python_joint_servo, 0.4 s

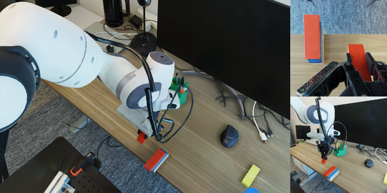R joints 22 25 -20 -121 14 133 -11, 522 29 120, -19 3 -98, -7 100 4, 29. Camera 204 -279 887, 46 43 -78, 69 -73 0
arm.servo_j([0.390, 0.434, -0.349, -2.117, 0.238, 2.319, -0.189])
arm.gripper.move(0.029)

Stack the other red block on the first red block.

arm.servo_j([0.298, 0.730, -0.356, -1.632, 0.162, 1.698, -0.173])
arm.gripper.move(0.012)
